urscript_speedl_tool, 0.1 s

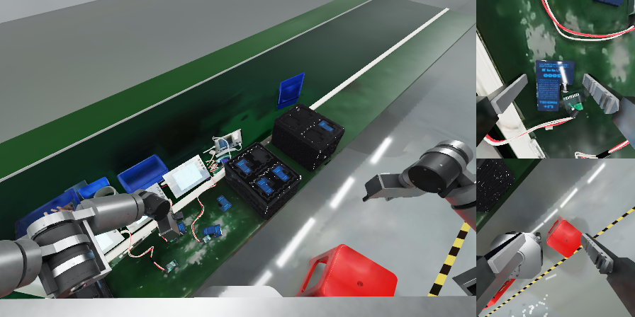R 442 653 355, 0 98 18, 100 0 3, 67. L -254 904 364, 18 98 9, 43 0 -90, 67. Base. Camera 931, -1 78 63, 100 1 0

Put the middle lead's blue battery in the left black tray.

speedl(in_tool([-0.002, 0.007, 0.008, -0.01, -0.05, 0.05]), a=5) # right
rq_move(36) # right
speedl(in_tool([0.004, 0.001, 0.012, 0.00, 0.00, 0.00]), a=5) # left
rq_move(38) # left
set_base([0.000, 0.000, 0.00])
